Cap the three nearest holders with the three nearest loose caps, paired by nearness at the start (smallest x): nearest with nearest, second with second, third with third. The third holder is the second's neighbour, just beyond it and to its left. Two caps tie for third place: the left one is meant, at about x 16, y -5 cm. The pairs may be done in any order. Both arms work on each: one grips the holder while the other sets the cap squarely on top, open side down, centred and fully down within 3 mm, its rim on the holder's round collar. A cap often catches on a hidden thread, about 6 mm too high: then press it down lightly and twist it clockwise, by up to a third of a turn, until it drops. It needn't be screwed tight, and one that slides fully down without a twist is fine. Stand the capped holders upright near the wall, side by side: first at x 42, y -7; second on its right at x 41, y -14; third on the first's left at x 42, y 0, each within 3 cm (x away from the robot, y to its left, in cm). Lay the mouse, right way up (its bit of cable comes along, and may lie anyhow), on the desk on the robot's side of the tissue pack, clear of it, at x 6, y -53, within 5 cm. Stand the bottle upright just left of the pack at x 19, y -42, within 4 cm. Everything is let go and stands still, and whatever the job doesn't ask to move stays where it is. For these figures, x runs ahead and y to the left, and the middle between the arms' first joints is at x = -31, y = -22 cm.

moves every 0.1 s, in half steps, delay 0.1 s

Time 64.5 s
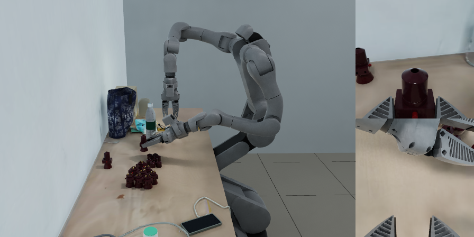C521 R489673704502599488401501490041e502567786 L445693674410543511513501599050e604652635

R502494498498452500500 L363484486500480502490
R504496500500452500500 L363484486502480504490
R504496498500450500500 L375504487502482504490
R504496498498450500500 L386522495502486504490
R502498500498452498500 L418538496502494502490
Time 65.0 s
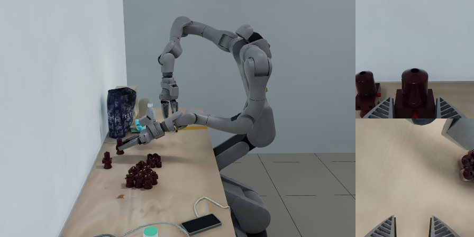C521 R489672705507599490415500447041e504560788 L415698670410543496496501600049e578654645

R502498500500452498500e500504504 L444544493
R500500500500450500500e498510502 L470536494
R506504501498452498500 L486520498
R507504505500456498500 L492504497500498502514
R508504503500458498500 L496502498500498500508
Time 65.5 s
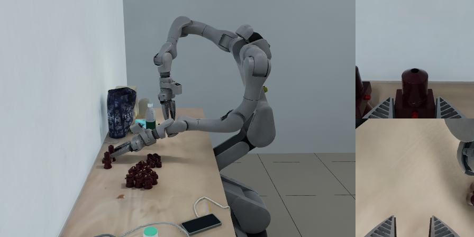C521 R488671706510599494445500416041e504560788 L408705670409542495495501600050e568652647

R506506503500476498500 L498502498500500500507
R506506503500494498500 L496496498
R504506502 L496494498
R504504502 L496494498
R504504502 L496494498
R504504502 L496496498
